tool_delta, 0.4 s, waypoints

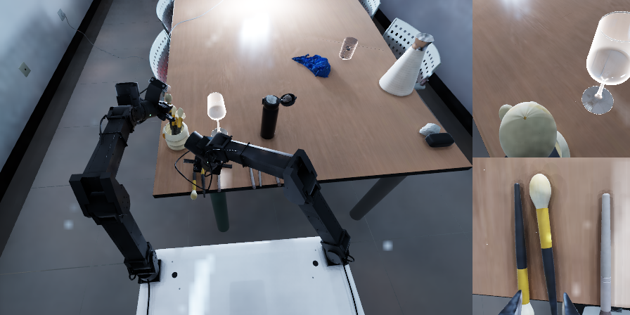R -129 791 497, -25 92 31, 96 26 0, 27. L -257 626 667, 40 53 75, 83 14 -54, 13. Camera 881, -1 82 57, 100 2 0

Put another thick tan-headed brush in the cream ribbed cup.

R478495522481508480501 L503468527506480478487
